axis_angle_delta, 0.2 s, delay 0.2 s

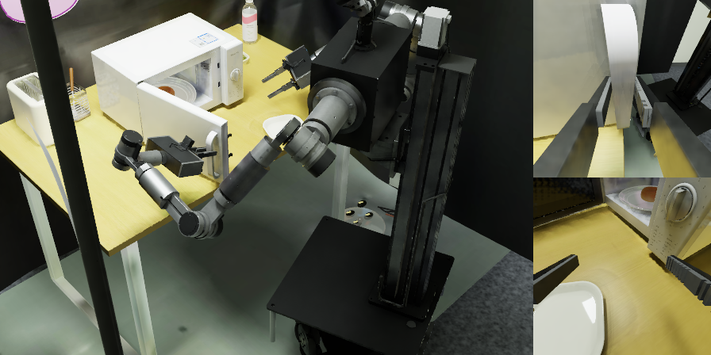R 472 -224 120, 68 54 -50, 62 -79 1, 92. L 449 211 152, -33 -87 -37, -93 36 -2, 21. Base. Head -8 42. Camera -418 1587 1377, 34 -69 -63, -90 -44 0

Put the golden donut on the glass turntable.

right position: -3.4 -5.3 0.4; rotation: 0.02 0.00 1.00 6.4; gripper: 9.2
left position: 0.0 0.0 0.0; gripper: 0.0
base: 0.0 0.0 0.0
